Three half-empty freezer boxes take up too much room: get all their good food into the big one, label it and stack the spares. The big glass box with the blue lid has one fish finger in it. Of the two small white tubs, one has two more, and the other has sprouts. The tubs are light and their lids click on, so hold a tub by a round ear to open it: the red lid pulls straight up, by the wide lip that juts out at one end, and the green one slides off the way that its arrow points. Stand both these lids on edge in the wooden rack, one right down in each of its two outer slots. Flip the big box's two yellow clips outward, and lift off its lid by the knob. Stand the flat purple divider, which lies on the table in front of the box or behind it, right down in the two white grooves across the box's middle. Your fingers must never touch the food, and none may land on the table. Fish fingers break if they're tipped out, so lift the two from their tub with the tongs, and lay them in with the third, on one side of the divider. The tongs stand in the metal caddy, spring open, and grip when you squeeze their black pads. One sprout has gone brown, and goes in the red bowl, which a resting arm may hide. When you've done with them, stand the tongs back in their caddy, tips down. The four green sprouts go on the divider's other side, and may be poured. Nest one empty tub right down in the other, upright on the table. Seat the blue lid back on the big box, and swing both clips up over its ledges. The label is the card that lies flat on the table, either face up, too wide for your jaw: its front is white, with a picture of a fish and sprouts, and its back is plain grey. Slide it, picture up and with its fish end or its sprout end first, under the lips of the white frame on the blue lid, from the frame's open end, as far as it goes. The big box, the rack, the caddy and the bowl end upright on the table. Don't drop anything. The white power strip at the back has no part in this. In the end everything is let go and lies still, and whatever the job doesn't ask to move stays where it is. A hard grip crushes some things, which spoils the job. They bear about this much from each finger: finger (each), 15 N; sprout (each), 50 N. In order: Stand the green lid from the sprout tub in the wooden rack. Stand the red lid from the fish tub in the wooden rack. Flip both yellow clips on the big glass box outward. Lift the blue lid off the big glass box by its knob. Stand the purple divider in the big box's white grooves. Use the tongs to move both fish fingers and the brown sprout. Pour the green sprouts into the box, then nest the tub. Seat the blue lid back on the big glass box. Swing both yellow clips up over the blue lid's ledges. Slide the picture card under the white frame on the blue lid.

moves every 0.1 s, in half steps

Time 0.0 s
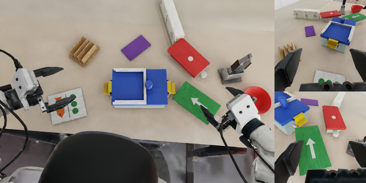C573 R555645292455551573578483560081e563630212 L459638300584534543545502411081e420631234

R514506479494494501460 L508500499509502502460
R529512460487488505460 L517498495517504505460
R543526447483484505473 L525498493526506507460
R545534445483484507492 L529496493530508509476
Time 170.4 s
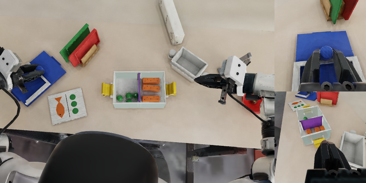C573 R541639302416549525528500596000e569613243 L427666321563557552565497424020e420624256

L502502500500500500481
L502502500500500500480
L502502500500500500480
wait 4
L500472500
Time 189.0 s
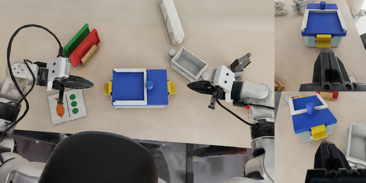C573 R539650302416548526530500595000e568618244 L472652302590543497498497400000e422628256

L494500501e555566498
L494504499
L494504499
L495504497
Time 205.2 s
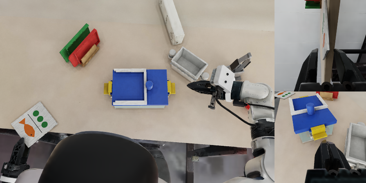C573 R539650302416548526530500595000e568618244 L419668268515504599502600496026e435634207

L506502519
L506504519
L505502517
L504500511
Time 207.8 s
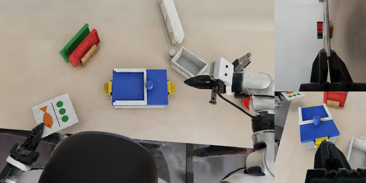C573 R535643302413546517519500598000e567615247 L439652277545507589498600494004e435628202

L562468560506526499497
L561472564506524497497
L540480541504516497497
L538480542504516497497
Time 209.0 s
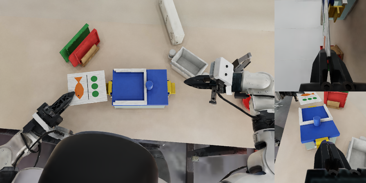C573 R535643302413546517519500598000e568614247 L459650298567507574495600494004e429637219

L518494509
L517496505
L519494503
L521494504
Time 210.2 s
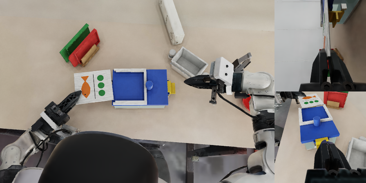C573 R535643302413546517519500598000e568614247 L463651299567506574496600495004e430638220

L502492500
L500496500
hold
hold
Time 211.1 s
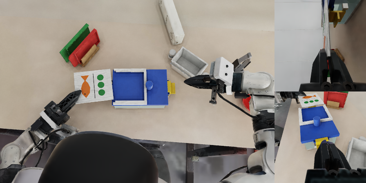C573 R535643302413546517519500598000e568614247 L463651299568506573496600496004e430638220

L505516493
L504512487
L503508485
L502506489
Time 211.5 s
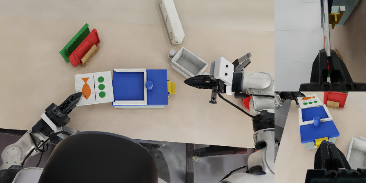C573 R535643302413546517519500598000e568614247 L464651297568505573497600496004e430638220

L503506493
L504506499498504502497
L506506501498506502497
L507508503498508502497
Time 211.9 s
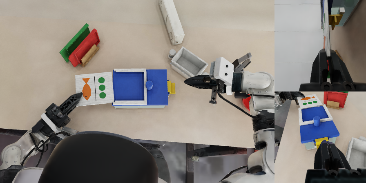C573 R535643302413546517519500598000e568613247 L464651297569505572497600497004e430638220

L507508503496508503497
L509508504496508503497
L511508504496508501497
L515508503498508500497
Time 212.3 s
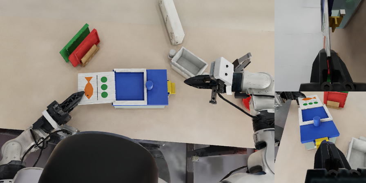C573 R535643302413546517519500598000e568613247 L466651298573505569497600497004e429638223

L517508503498506500497
L514508501498506502497
L515508503498504502497
L515508503498506502497
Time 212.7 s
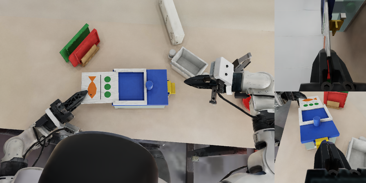C573 R535643302413546517519500598000e568613247 L468652299574504567497600497004e429639224

L513506504
L508506501
L504506499
L504506499
L504506499
L504506499
L504506499
L502506500
L502504500
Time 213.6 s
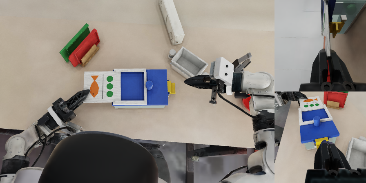C573 R535643302413546517519500598000e568613247 L469652300575504566497600497004e430640225

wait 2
L510502500
L518502501500502498497
L525502502499502496497
L525502502499502496497
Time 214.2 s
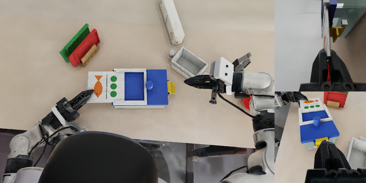C573 R535643302413546517519500598000e568613247 L473652300576503565499600497004e431641226

L529500503
L533500502502502498497
L535500502
L535500500
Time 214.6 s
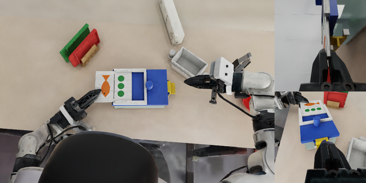C573 R535643302413546517519500598000e568613247 L478652300577502564500600497004e434643226

L524500500
L512500500
L504500499500500498514
L502498500500500498509
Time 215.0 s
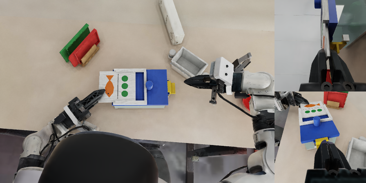C573 R535643302413546517519500598000e568613247 L480653300577503564499600496010e435643226

L502498500500500498505
L500492502
L500492502
L500494502
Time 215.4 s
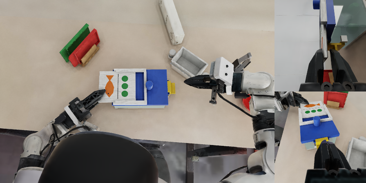C573 R535643302413546517519500598000e568613247 L480653300577504564499600496012e435643226

L498494502
L486496501
L474496501
L465500500
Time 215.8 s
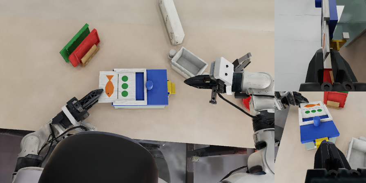C573 R535643302413546517519500598000e568613247 L478652300577502564500600497012e434643226

L476500500
L480500500
L480500500
L478502500
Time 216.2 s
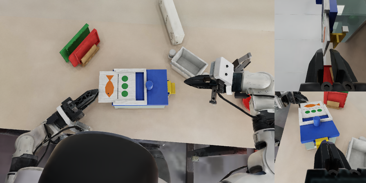C573 R535643302413546517519500598000e568613247 L475652300577502564500600497012e432642226

L478502500
L478502500
L480502500
L486502501
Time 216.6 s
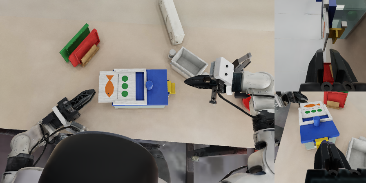C573 R535643302413546517519500598000e568613247 L472652300577502563500600497012e431641227

L490500500
L492500501500498502488
L494500501500498502488
L494500501
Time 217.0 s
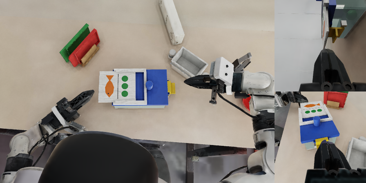C573 R535643302413546517519500598000e568613247 L472652299577502564500600496000e430641227

L494500501
hold
hold
hold
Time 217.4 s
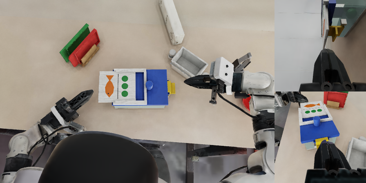C573 R535643302413546517519500598000e568614247 L471652300577502564500600497000e430640226

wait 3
R496522501500506498500 L510500500
R492542499500512498500 L520500500500502500500
R485560497499514496500 L529500501
R483562497499514496500 L533502500
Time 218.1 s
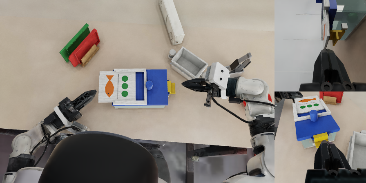C573 R534649303415547524527500596000e568616245 L474652299577502563500600496000e431641226

R477548498499510496500 L533502500
R475536498500506498500 L533502500
R473522497 L533502500
R471516495 L532500498
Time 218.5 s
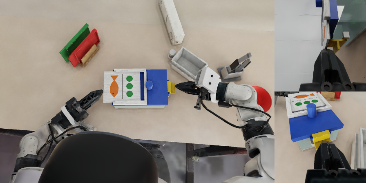C573 R530654303416547528531499595000e567618244 L479652300577502564500600496000e434643226

R479510494 L528502499
R488508492 L526500499
R497508494 L520502498
R499508494 L514500497
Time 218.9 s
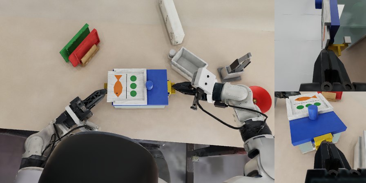C573 R528654303416547528531499595000e567618244 L481652300576502565500600497000e436644226

R499508494 L511500496
R499508494 L509500496
R497506496 L508500497500504498514
R498502498 L503500495500504498512
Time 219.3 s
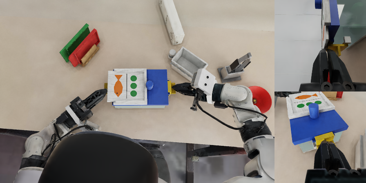C573 R529655302416548527530499595000e567618244 L482652300577502564500600497007e436644226

L503500495500504498509
L498502500
R516492499498500500540 L480502502
R535484500498500500540 L460502501
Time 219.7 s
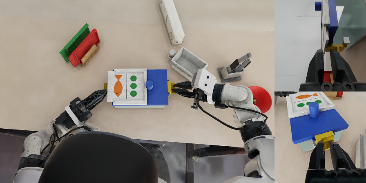C573 R530655302417549526530501595020e568618244 L480652300578503563499600497011e435643226

R541466501500500500530 L451494501500500500528
R538450509504502501510 L455490500500498498528
R528446507 L464486503500498498516
R520456507 L470490503
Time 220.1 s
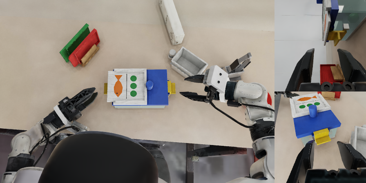C573 R535650302417549526530501595040e569614243 L474651299578503563499600497039e430640227

R521450506 L466478502
R523440506 L462468501
R519450505 L470472501
R507470505 L486482503
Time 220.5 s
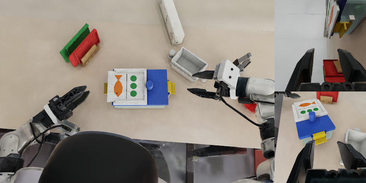C573 R539643302417549526530501595040e570611243 L469647299578503563499600496039e427638226

R501484504 L494494503
R501488506 L496498503
R501488506 L496498503
R501488506 L496498503
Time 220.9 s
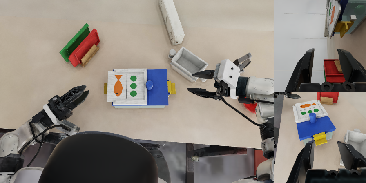C573 R539643302417549526530501595040e570611243 L468647300578502563500600497039e427638226

R503490504 L496498503
R503494504
R502496502
hold
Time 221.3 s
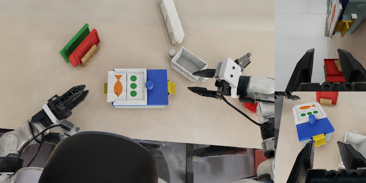C573 R539642302416548526530500595040e570611243 L468647300577502563500600497039e427638226

hold
hold
hold
hold
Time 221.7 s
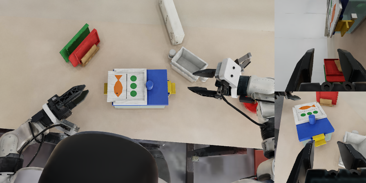C573 R539641302416548526530500595040e570611243 L468647300577502563500600497039e427638226

hold
hold
hold
hold
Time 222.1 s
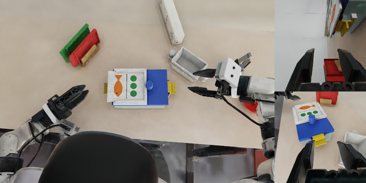C573 R539641302416548526530500595040e570611243 L468647300577502563500600497039e427638226

hold
hold
hold
hold
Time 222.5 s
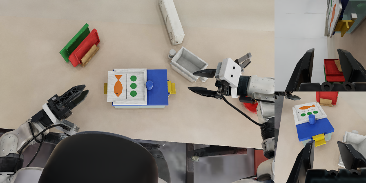C573 R539641302416548526530500595040e570611243 L468647300577502563500600497039e427638226

done
